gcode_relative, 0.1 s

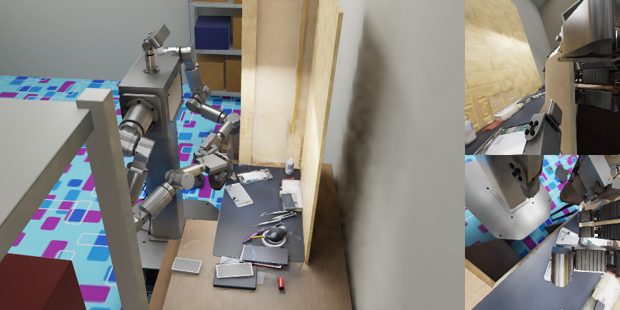R 241 -51 82, -16 17 -97, -94 -34 10, 88, tips -60 -44 148, -86 -144 146, -63 -165 144, -6 -90 64. L 281 49 89, 85 -51 -14, -49 -86 16, 11, tips -58 96 114, -55 109 109, -31 133 120, -11 105 33. Camera 494 -1623 1291, -8 82 -56, 99 10 0

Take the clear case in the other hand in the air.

T1 G91 G1 X0.0 Y0.0 Z0.0 A0.0 B0.0 C0.0 S89.9
T2 G91 G1 X0.7 Y0.0 Z-0.4 A0.1 B0.1 C0.1 S5.8
T2 M100 (thumb) 0.5 1.1 -1.9
T2 M100 (middle) 0.9 -2.5 -1.3
